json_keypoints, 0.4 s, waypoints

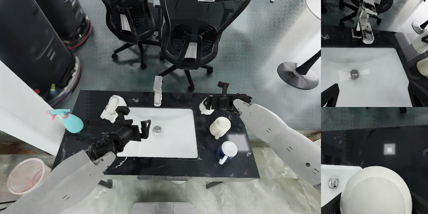R 617 -222 130, 54 24 -81, 7 -97 -25, 74. L 459 132 218, 76 -42 -50, -25 -89 38, 88. Base. Head 0 58. Camera 158 59 819, 53 -2 -85, 0 -100 2
{"right": {"points": [552.5, -251.6, 226.7, 614.0, -176.7, 141.5, 620.4, -268.0, 118.3]}, "left": {"points": [368.5, 182.5, 277.5, 446.1, 83.9, 237.9, 472.7, 180.3, 197.2]}, "base": [0.0, 0.0, 0.000], "head": [0.000, 1.019]}

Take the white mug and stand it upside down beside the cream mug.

{"right": {"points": [563.5, -263.9, 197.5, 625.9, -225.0, 98.9, 631.6, -278.7, 96.1]}, "left": {"points": [350.3, 185.7, 279.6, 433.8, 98.6, 226.0, 462.4, 204.0, 212.5]}}
